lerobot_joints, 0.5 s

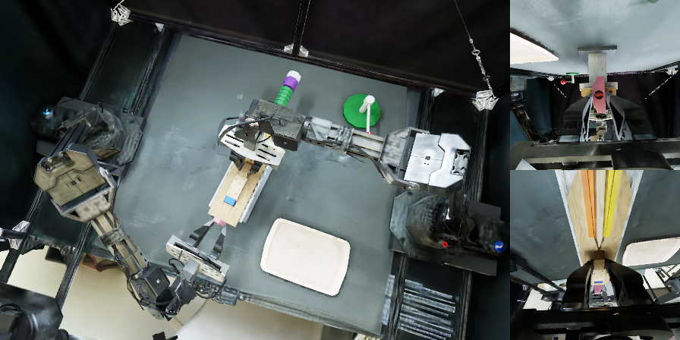R joints -6 29 -21 14 81 93, -6 37 143, -24 4 -97, -19 -98 0, 20. L joints -44 40 -13 49 102 49, -158 67 120, 87 -18 -46, 20 98 0, 25. Camera -204 -40 936, 24 7 -97, 26 -97 0
{"right_j1.pos": -6.4, "right_j2.pos": 29.0, "right_j3.pos": -21.5, "right_j4.pos": 14.5, "right_j5.pos": 80.6, "right_j6.pos": 93.2, "right_grip.pos": 32, "left_j1.pos": -44.1, "left_j2.pos": 40.5, "left_j3.pos": -13.0, "left_j4.pos": 49.1, "left_j5.pos": 102.2, "left_j6.pos": 49.1, "left_grip.pos": 39}

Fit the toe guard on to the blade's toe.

{"right_j1.pos": -6.3, "right_j2.pos": 28.9, "right_j3.pos": -21.5, "right_j4.pos": 14.7, "right_j5.pos": 80.6, "right_j6.pos": 93.4, "right_grip.pos": 19, "left_j1.pos": -44.9, "left_j2.pos": 38.4, "left_j3.pos": -8.9, "left_j4.pos": 50.8, "left_j5.pos": 98.9, "left_j6.pos": 41.0, "left_grip.pos": 0}
